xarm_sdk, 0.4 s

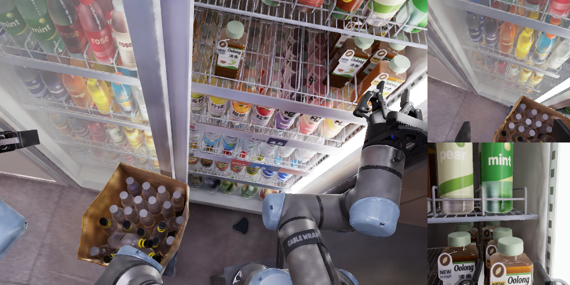R 365 -524 172, 84 -55 -2, -55 -84 0, 54. L 379 278 139, 49 -1 -87, 1 -100 1, 88. Camera 85 -12 695, 38 -16 -91, -19 -98 9
right.set_servo_cartesian([365.3, -524.1, 171.5, 179.3, -88.9, -32.4])
right.set_gripper_position(526)
left.set_servo_cartesian([379.1, 278.2, 139.2, 179.1, -29.0, 1.2])
left.set_gripper_position(850)

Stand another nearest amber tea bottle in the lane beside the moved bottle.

right.set_servo_cartesian([362.5, -528.5, 172.8, 179.8, -89.0, -32.9])
right.set_gripper_position(529)
